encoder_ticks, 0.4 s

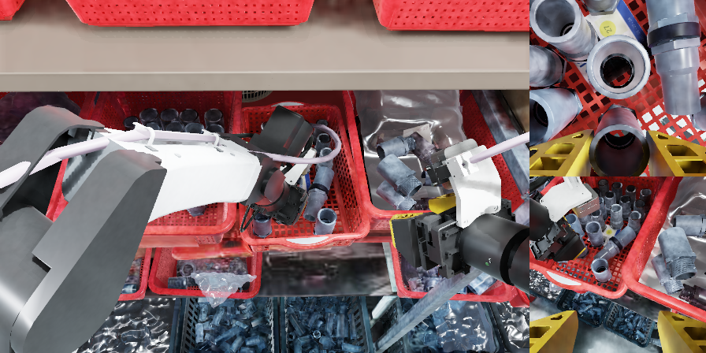R joints -9 53 34 -25 -26 -22, 282 -201 214, 71 33 -63, 41 -91 -2, 50. L joints -34 124 78 -20 -1 -3, 402 -40 51, 36 -22 -91, -51 -86 1, 33. Camera 52 -5 617, 58 -1 -81, -1 -100 0
1942,2655,2438,1760,1754,1798,50,1658,3457,2940,1824,2041,2011,33

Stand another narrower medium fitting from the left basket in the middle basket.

1942,2655,2438,1760,1754,1798,50,1656,3461,2947,1824,2036,2004,0
